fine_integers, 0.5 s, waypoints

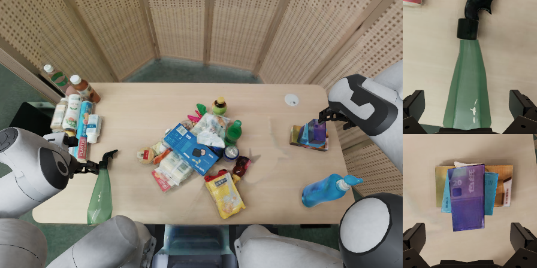R 433 -512 215, 0 0 -100, -21 -98 0, 85. L 237 408 170, -5 -1 -100, 18 -98 0, 85. Camera 122 -21 902, 36 1 -93, 2 -100 0
43334,-51198,21509,-31241,3275,-41,8493,23720,40763,17044,31228,2757,-759,8497

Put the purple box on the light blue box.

43283,-51108,21819,-31293,3362,76,8500,23724,40765,17046,31201,2750,-861,8500
